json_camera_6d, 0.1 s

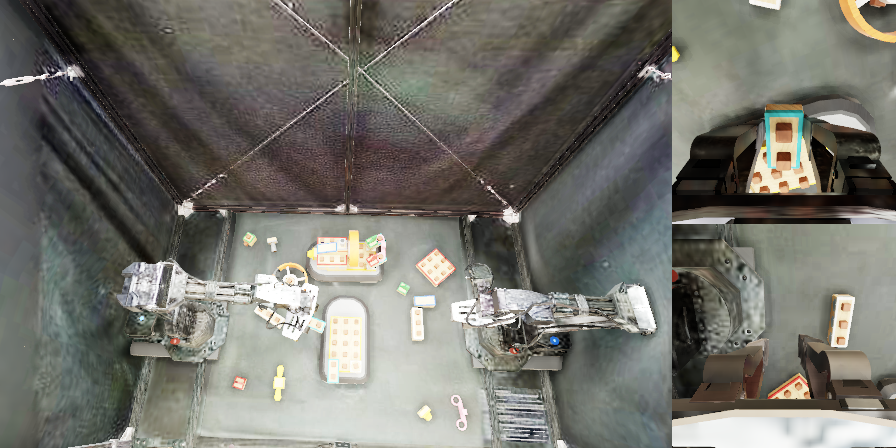R 362 265 1013, 0 45 89, -100 -2 1, 27. L -80 280 1094, 7 46 88, 36 -84 41, 31. Camera 1228, 0 -44 -90
{"right": {"position": [0.362, 0.265, 1.013], "rotation": [-0.027, 0.893, -0.449, -1.000, -0.023, 0.013], "gripper": 0.027}, "left": {"position": [-0.080, 0.280, 1.094], "rotation": [-0.928, -0.291, 0.231, 0.364, -0.837, 0.409], "gripper": 0.031}}

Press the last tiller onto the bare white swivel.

{"right": {"position": [0.362, 0.265, 1.013], "rotation": [-0.027, 0.893, -0.449, -1.000, -0.023, 0.013], "gripper": 0.027}, "left": {"position": [-0.044, 0.293, 1.077], "rotation": [-0.831, -0.455, 0.320, 0.551, -0.752, 0.362], "gripper": 0.000}}
